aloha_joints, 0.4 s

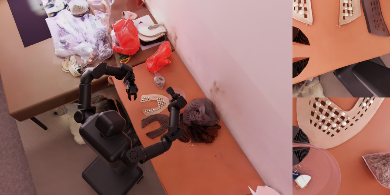R joints -77 -21 73 -58 -10 35 65, 634 -81 35, 15 39 -91, 99 -12 11, 6. L joints 48 150 22 -94 47 -19 -55, 412 178 71, -26 -21 -94, -77 64 7, 23. Camera -132 -471 1754, 34 30 -89, 66 -75 0
[0.842, 2.623, 0.384, -1.643, 0.825, -0.335, -0.966, 0.25, -1.338, -0.361, 1.282, -1.016, -0.181, 0.613, 1.143, 0.06]

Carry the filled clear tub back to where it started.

[0.842, 2.623, 0.384, -1.643, 0.825, -0.335, -0.966, 0.26, -1.534, -0.415, 1.424, -1.060, -0.305, 0.605, 1.214, 0.01]
